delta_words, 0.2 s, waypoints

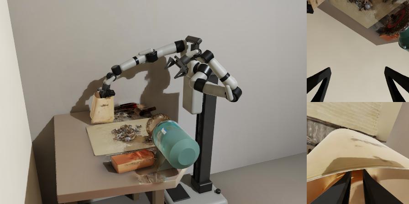R -352 661 1801, -17 97 -17, -80 -24 -56, 19. L 104 387 1574, -75 61 -26, 59 44 -68, 89. Camera 806, 0 34 94, 100 0 0

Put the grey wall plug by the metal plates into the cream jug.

R up 3 away 1 tipaway 0 open 2 L right 0
